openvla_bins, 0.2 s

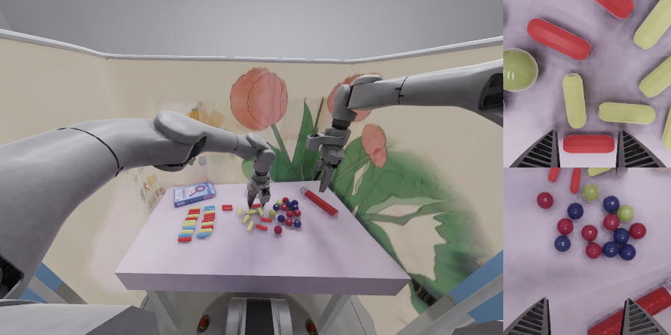R 283 67 658, -9 87 48, 3 -48 88, 74. L 24 194 804, -7 74 67, -97 11 -22, 60. Base. Camera 579, 1 -88 -48

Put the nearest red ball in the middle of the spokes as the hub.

128 128 128 128 128 128 88 128 128 128 128 128 128 127 128 128 128
